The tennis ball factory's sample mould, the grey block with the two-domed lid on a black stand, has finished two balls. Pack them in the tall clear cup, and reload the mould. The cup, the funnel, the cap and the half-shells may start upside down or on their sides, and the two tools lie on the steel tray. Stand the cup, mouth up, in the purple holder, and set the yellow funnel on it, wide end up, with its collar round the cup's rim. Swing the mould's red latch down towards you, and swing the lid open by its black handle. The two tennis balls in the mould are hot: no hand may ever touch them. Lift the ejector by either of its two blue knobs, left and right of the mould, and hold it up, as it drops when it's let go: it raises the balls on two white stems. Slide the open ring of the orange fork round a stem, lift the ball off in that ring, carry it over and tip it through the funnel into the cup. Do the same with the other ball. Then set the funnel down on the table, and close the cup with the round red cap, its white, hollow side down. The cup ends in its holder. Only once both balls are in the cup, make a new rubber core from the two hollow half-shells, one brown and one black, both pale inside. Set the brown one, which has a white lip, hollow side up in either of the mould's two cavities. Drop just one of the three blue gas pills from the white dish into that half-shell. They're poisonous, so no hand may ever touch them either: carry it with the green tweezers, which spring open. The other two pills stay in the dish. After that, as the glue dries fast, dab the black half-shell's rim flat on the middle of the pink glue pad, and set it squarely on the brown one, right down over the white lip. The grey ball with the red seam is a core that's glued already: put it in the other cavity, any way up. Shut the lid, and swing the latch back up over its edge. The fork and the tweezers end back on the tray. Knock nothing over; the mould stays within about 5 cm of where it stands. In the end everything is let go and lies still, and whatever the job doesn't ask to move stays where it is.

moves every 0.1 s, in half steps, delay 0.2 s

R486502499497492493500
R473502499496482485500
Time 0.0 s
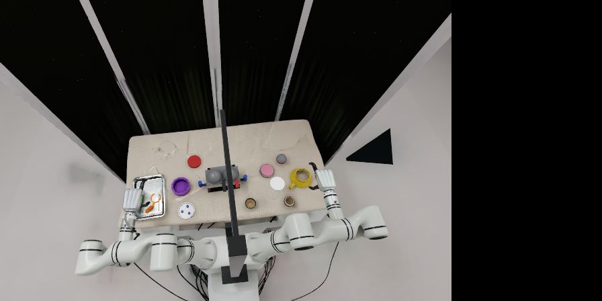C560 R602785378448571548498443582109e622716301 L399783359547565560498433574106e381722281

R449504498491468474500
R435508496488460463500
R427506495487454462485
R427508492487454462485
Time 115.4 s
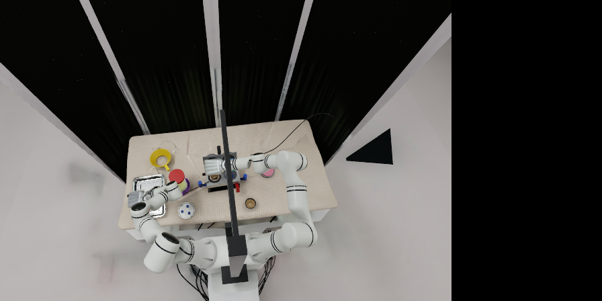C560 R479797389501600500400501491072e559702355 L374829369484586548401487491043e408751322

L500502503501502502486
L501502502500502500486
hold
hold
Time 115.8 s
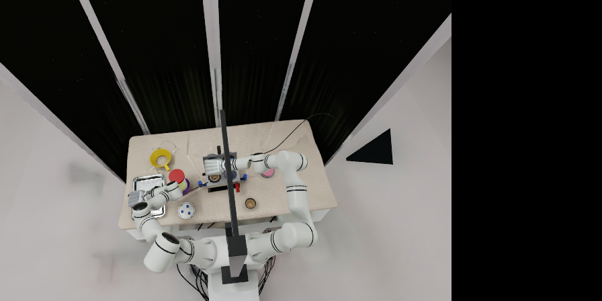C560 R479797389501600500400501491072e559702355 L374830370484586549401486492032e409751322

hold
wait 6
L499488498
L499474498
L497454503500504503500
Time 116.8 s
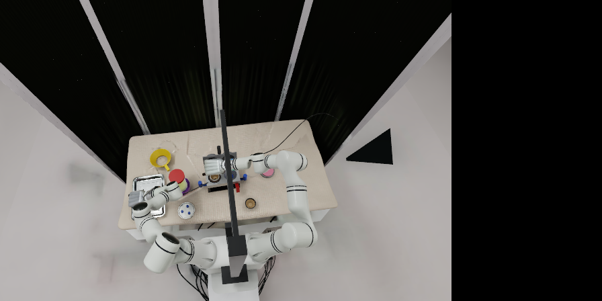C560 R479797389501600500400501491072e559702355 L374830370485586549401487493029e408750322

L497444505500508503500
L500452510498518507500
L503460513495528509500
L513468516492544512500
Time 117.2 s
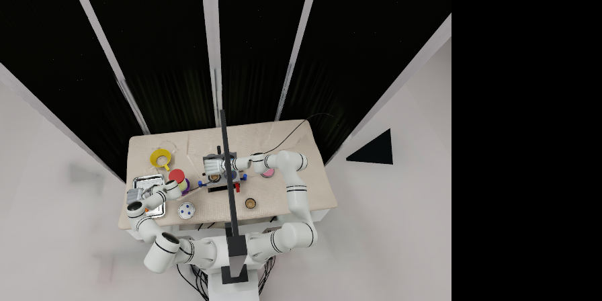C560 R479797389501600500400501491072e559702355 L374822370487586549401486498029e404747321

L517468517491554515500
L526476513490560516500
L532476510488564517500
L540480501488566517500
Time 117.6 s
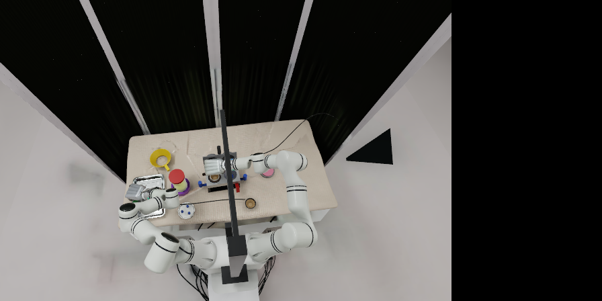C560 R479797389501600500400501491072e559702355 L379816373496589546408479532029e398741318

L544482498491566518500
L552490488490566519500
L557492482490566519500
L565498475490566519500
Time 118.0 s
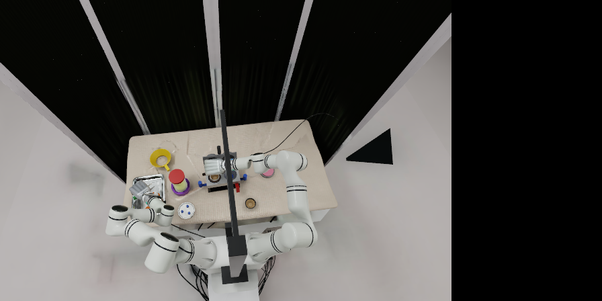C560 R479797389501600500400501491072e559702355 L389813373505593537441473576029e392733314

L567500471490564519500
L575504465490564519500
L575506462491566520500
L571510463491558518500
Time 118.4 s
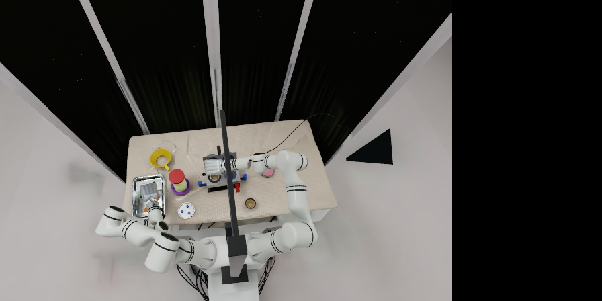C560 R479797389501600500400501491072e559702355 L403813366507597525486476596029e389728312

L563508467494550515500
L545504479498534510500
L530504486498522507500
L515500496500510503500
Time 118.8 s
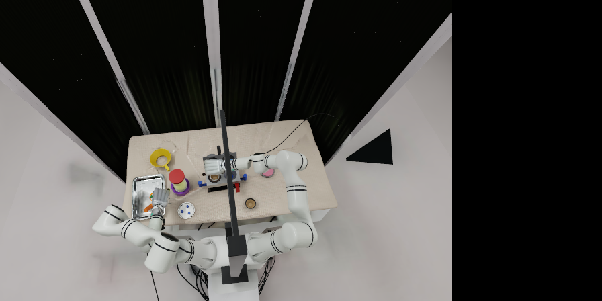C560 R479797389501600500400501491072e559702355 L414815360504598518520481596029e389727313

L508500501
L504498502
L504498502
L504498502
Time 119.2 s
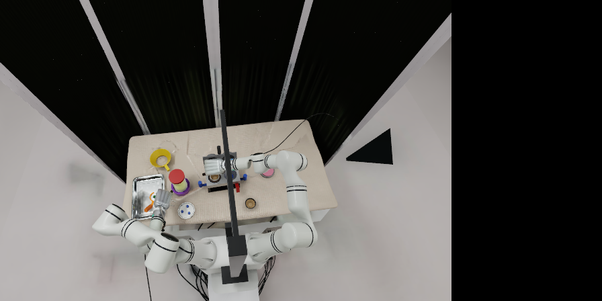C560 R479797389501600500400501491072e559702355 L417815358503598518527482595029e390727313

L503498503
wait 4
L520506489498516507500
L538512477496530511500
L545516473496530511500
L536514478498524510500
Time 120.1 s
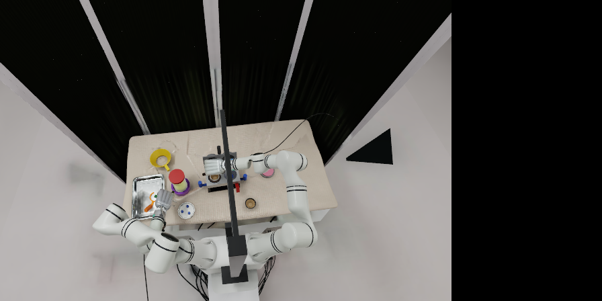C560 R479797389501600500400501491072e559702355 L421816356501599516538485591029e390727314

L523510487498514504500
L511514494498506501500
L506520495
L505514496
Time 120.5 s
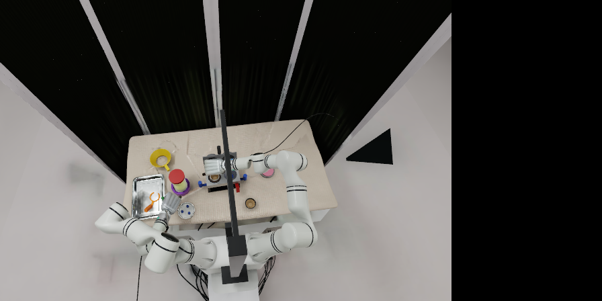C560 R479797389501600500400501491072e559702355 L426819354498599515548487587029e391729315

L503512497
L503514497
L503516497
L503516497
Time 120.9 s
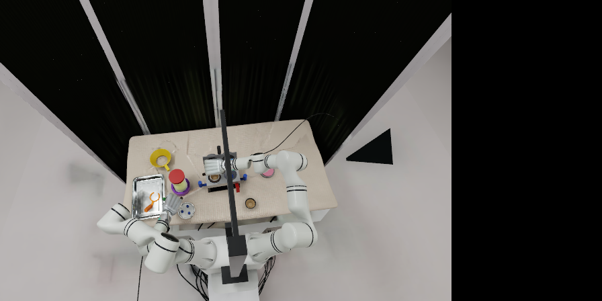C560 R479797389501600500400501491072e559702355 L427822353499599515549488586029e392732315

L503514497
L505514496
L500510497
L499506498500500500487
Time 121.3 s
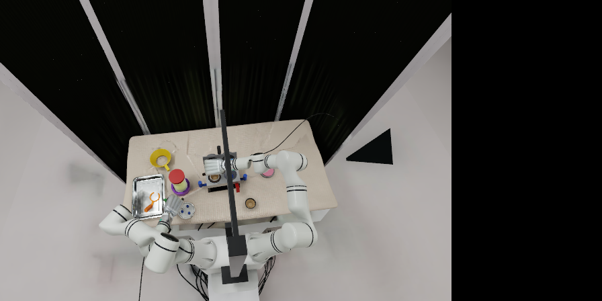C560 R479797389501600500400501491072e559702355 L428824353499599515549488586029e392735315

L499502498500500500487
L502502499500500500495
L502502499498500501495
L499502498498500501495
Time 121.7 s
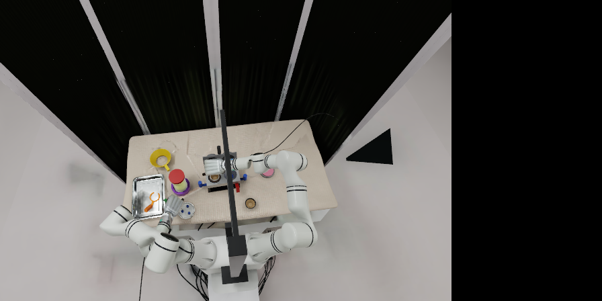C560 R479797389501600500400501491072e559702355 L428825353499599515549488586024e393735314

L499502498500500500505
hold
hold
hold
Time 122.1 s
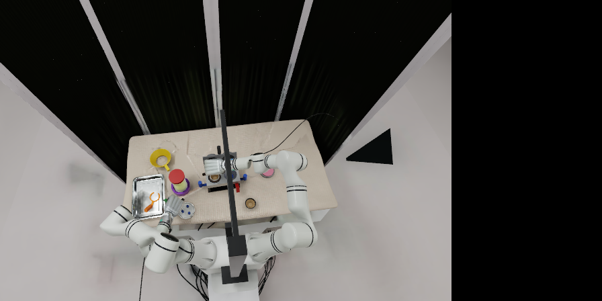C560 R479797389501600500400501491072e559701355 L428825353498599515549488586024e393735314

R516492500498500504500 L500492500
R531482500497502505500 L500484500
R561468502493504508500 L500468503
R577456499492504512500 L501458504
R591452501493506513500 L519454513511500501500
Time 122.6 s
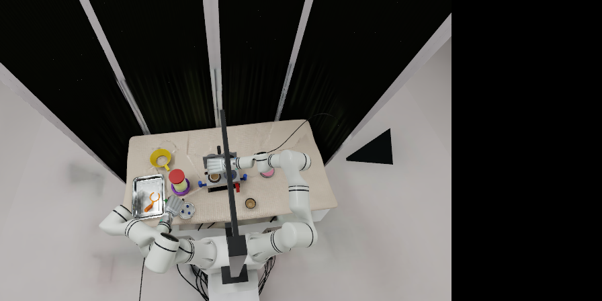C560 R485793389496600497400496492072e565699354 L428823352499599514549489586024e392734314

R592450500490506513500 L534454519518500500500
R600444499489506514500 L567452535529498497500
R607440501490506516500 L587448553537496501500
R612438502490506516500 L596442574532494502500
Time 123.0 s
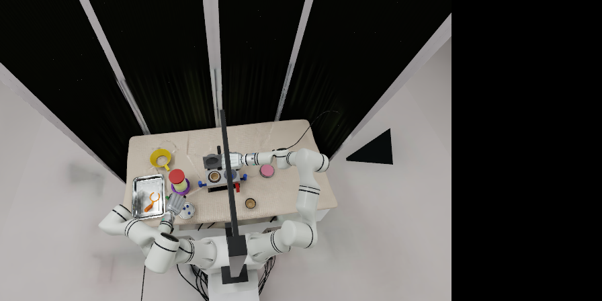C560 R504782389486598490401485497072e578693349 L435814356496597525550480584024e395737316

R613438503491506518500 L585440588524490504500
R574460502494504512500 L569446588514492504500
R536484499 L556454578505494503500
R509494495 L534468555
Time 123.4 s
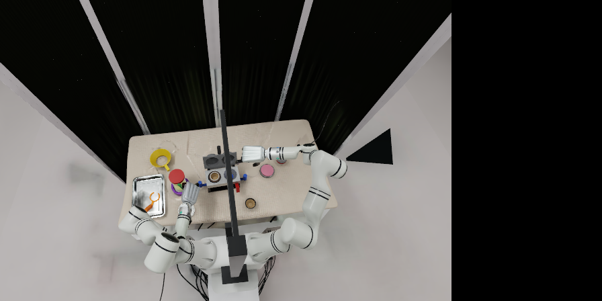C560 R522771390475596485403475502072e587690344 L450804370491591541548468582024e404748319

R506498501 L525480534500498500500
L508492516
L505494506
hold
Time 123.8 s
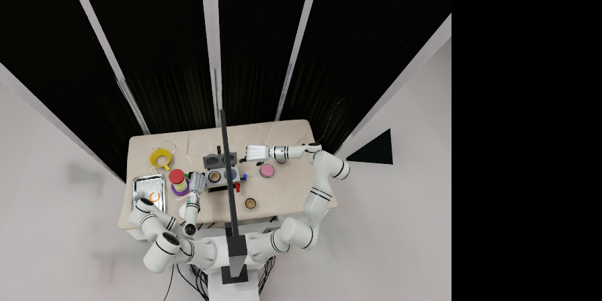C560 R525769389474595484404474502072e589690343 L457798380488590542546468583024e410747326

L500496503
L500496503
L500496503
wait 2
L507488528497498500500
L516480554493496501500
L519476562490496500500
L536482548480502498500
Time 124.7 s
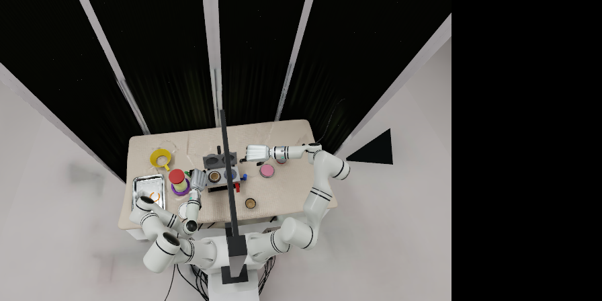C560 R525770389474595484403474502072e589690343 L459796386487591539545470584024e411744329

L549486535476506496500
L540490521481506495500
L532498510481506495500
L531504506478508495500
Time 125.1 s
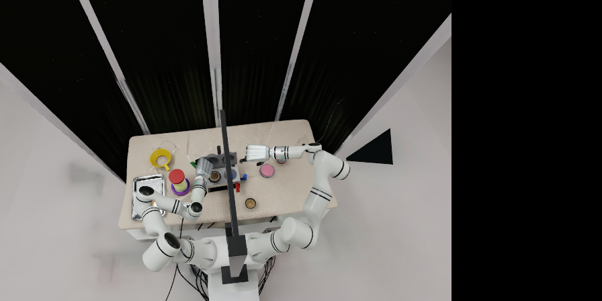C560 R525770389474595484403474502072e589690343 L466793393490595528546480586024e414736335

L521502504486506496500
L510512500493502498500
L506522498
L507522497
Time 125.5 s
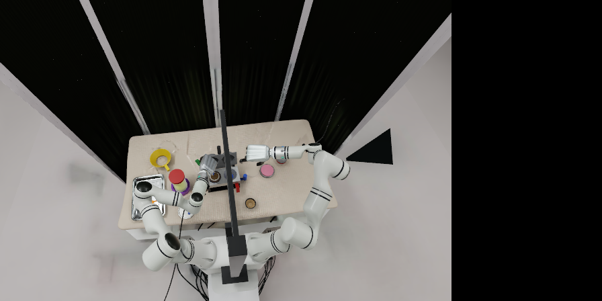C560 R525770389474595484403474502072e589690343 L471794394493598517549488586024e414731337

L506512498
L503510497
L505514496
L505518496
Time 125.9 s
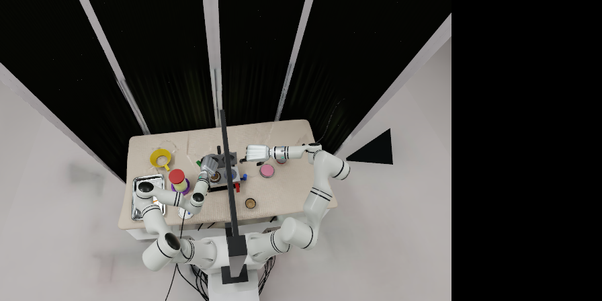C560 R525770389474595484403474502072e589690343 L472796394493598517550489586024e415732337

L503518497
L503516497
L502510496500500500515
L499504498500500500515
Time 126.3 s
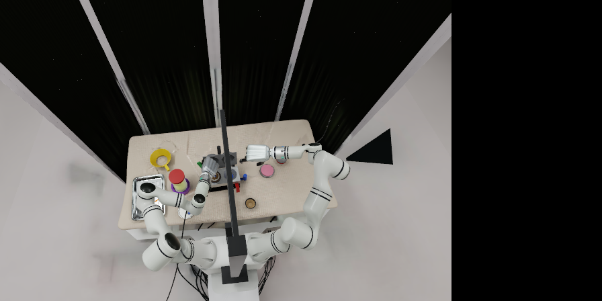C560 R525770389474595484403474502072e589690343 L473799393493598517550489586024e416734337

L497502500500498500505
hold
hold
hold
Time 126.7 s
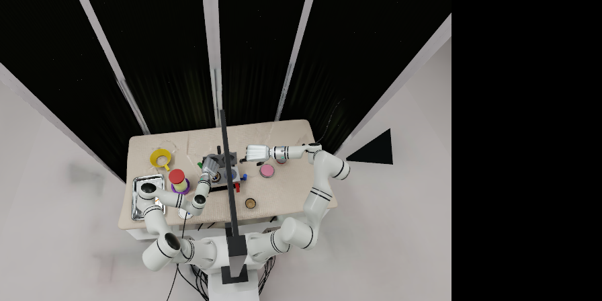C560 R525770389474595484403474502072e589690343 L473800393493598517550489586028e417735337

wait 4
L500490500
L500478500
L491454502497494497500
L483440501495488497500
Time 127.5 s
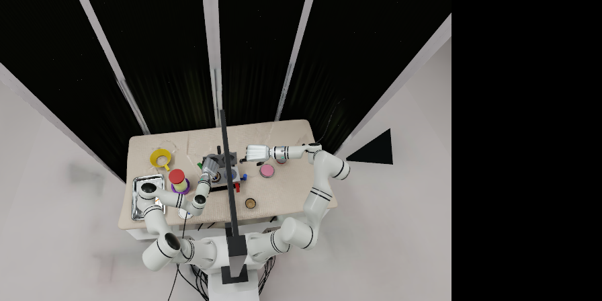C560 R525770389474595484403474502073e589690343 L473798393494598516549489586028e417733338

L460436504491470492500
L444438504487456487500
L421446507489446486500
L409454509491440486500
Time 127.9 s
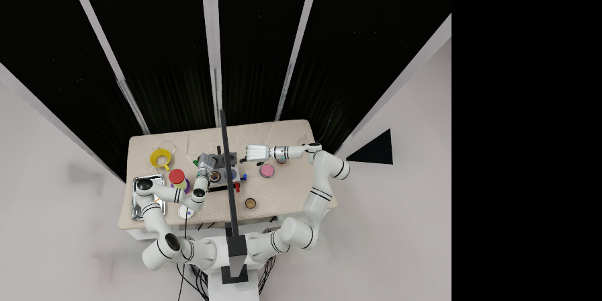C560 R525770389474595484403474502073e589690343 L468788393496599510535492593028e416727339

L395470510497436487500
L395480513503438487500
L387498510506438488500
L385506508508438488500
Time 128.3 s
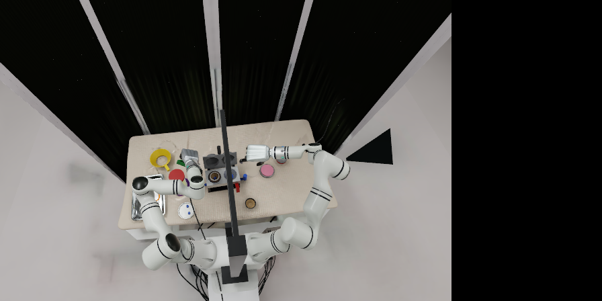C560 R525770389474595484403474502073e589690343 L446780395505600507486494599028e415723339

L382518503512438490500
L386528500515440490500
L386542490515440490500
L384550484515440490500
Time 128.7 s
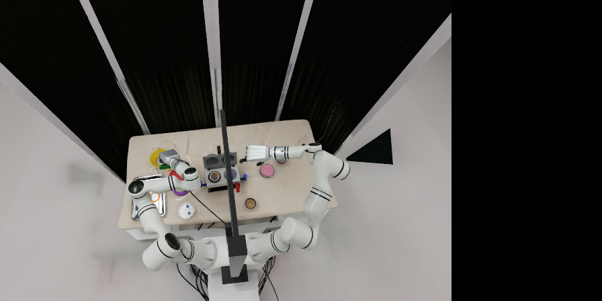C560 R525770389474595484403474502073e589690343 L426782397509598517448490585028e411727336

L386562471516440492500
L391568465518442491500
L398576451516444492500e486546467
L402580443518444493500e489546468
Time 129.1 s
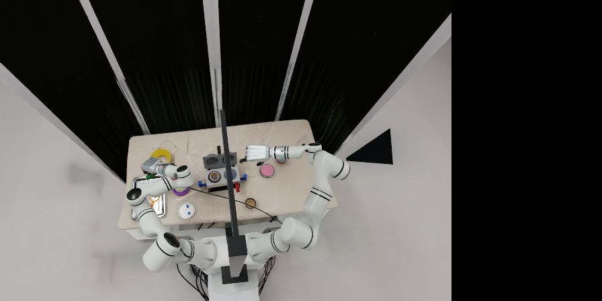C560 R525770389474595484403474502073e589690343 L402793393505594533416486552028e408735331

L422576442515454496500
L439568444510464497500
L461546462506478498500
L475530476504486499500
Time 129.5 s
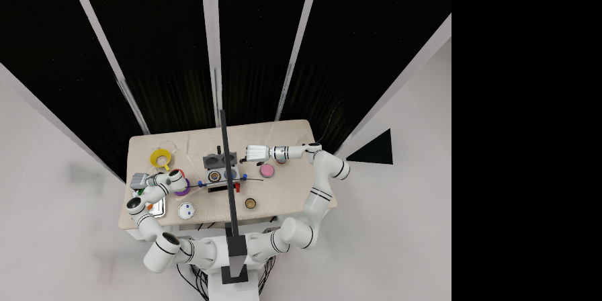C560 R525770389474595484403474502073e589690343 L383808382494589545402486515028e406744325

L491512492504494499500
L497504497
hold
hold
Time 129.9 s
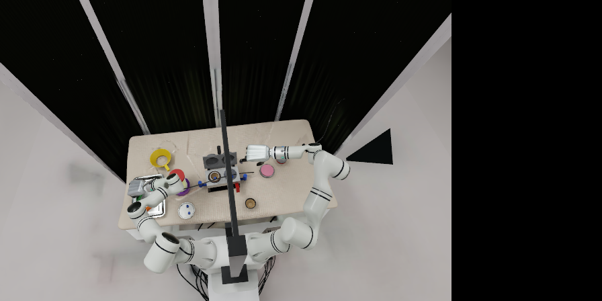C560 R525770389474595484403474502073e589690343 L379813377490588547401486506028e406749322

hold
L485518481503490500500
L474536465506482501500
L474542459504482499500
L482530471504486499500
L491528486502494499500
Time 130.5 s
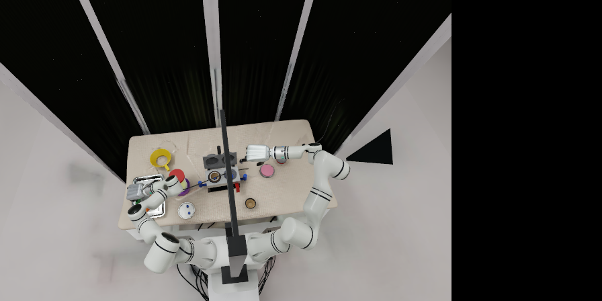C560 R525770389474595484403474502073e589690343 L375819372486586549401486495028e406751320

L499530496
L502528499
L502518499
L503514500
